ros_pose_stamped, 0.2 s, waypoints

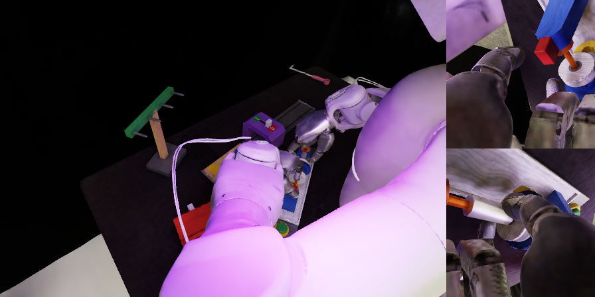R 294 19 80, -17 15 -97, -94 -34 11, 15, tips -53 -84 193, -47 -102 193, -28 -77 100, -9 -79 93, 10 -87 83. L 233 146 133, -27 -22 -94, 63 -78 0, 37, tips -52 73 198, -51 120 199, -23 75 103, -3 77 97, 16 85 87. Camera 59 525 703, 52 -42 -75, -63 -78 -1
right_pose: {position: {x: 0.2939, y: 0.0195, z: 0.0801}, orientation: {x: -0.809, y: 0.576, z: 0.113, w: 0.012}}
right_gripper: {position: 0.0148}
right_thumb: {thumb_x: -0.0527, thumb_y: -0.0836, thumb_z: 0.1932}
right_index: {index_x: -0.0473, index_y: -0.1024, index_z: 0.1929}
right_middle: {middle_x: -0.0277, middle_y: -0.0766, middle_z: 0.0997}
right_ring: {ring_x: -0.0089, ring_y: -0.0793, ring_z: 0.0933}
right_little: {little_x: 0.0096, little_y: -0.0868, little_z: 0.0829}
left_pose: {position: {x: 0.2330, y: 0.1458, z: 0.1335}, orientation: {x: 0.928, y: 0.329, z: -0.165, w: 0.057}}
left_gripper: {position: 0.0372}
left_thumb: {thumb_x: -0.0517, thumb_y: 0.0733, thumb_z: 0.1976}
left_index: {index_x: -0.0508, index_y: 0.1205, index_z: 0.1985}
left_middle: {middle_x: -0.0226, middle_y: 0.0753, middle_z: 0.1028}
left_ring: {ring_x: -0.0029, ring_y: 0.0773, ring_z: 0.0971}
left_little: {little_x: 0.0157, little_y: 0.0847, little_z: 0.0873}

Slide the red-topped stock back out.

right_pose: {position: {x: 0.2938, y: 0.0195, z: 0.0801}, orientation: {x: -0.809, y: 0.576, z: 0.113, w: 0.012}}
right_gripper: {position: 0.0000}
right_little: {little_x: 0.0095, little_y: -0.0869, little_z: 0.0828}
left_pose: {position: {x: 0.2338, y: 0.1452, z: 0.1285}, orientation: {x: 0.928, y: 0.330, z: -0.165, w: 0.059}}
left_gripper: {position: 0.0378}
left_little: {little_x: 0.0156, little_y: 0.0848, little_z: 0.0872}
